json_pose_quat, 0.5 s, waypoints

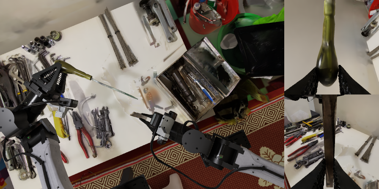R 266 27 224, 69 65 -33, 69 -73 0, 14. L 493 185 297, 51 -86 1, -9 -7 -99, 33. Camera 295 22 874, 6 -3 -100, -40 -92 0
{"right": {"position": [0.266, 0.027, 0.224], "rotation": [0.213, -0.759, -0.302, -0.536], "gripper": 0.014}, "left": {"position": [0.493, 0.185, 0.297], "rotation": [0.147, -0.225, 0.666, -0.696], "gripper": 0.033}}

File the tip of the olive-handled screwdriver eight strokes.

{"right": {"position": [0.267, 0.027, 0.277], "rotation": [0.239, -0.706, -0.284, -0.604], "gripper": 0.000}, "left": {"position": [0.491, 0.184, 0.297], "rotation": [0.146, -0.217, 0.669, -0.696], "gripper": 0.000}}
